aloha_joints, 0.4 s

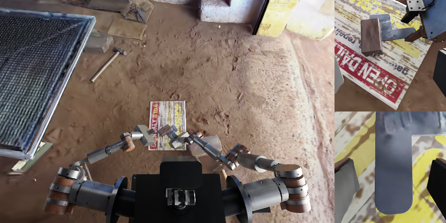R joints -63 99 64 -36 9 33 -3, 484 -11 47, 39 31 -87, 62 -79 -1, 56. L joints -98 -72 142 -101 -12 50 -9, 456 137 208, 35 -54 -76, -85 -53 -1, 72. Camera -118 30 1543, 50 1 -87, -1 -100 -1
[-1.710, -1.260, 2.472, -1.760, -0.210, 0.873, -0.151, 1.00, -1.103, 1.720, 1.116, -0.632, 0.150, 0.579, -0.050, 0.78]

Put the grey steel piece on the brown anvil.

[-1.710, -1.260, 2.472, -1.760, -0.210, 0.873, -0.151, 1.00, -1.095, 1.727, 1.120, -0.605, 0.144, 0.562, -0.049, 0.76]
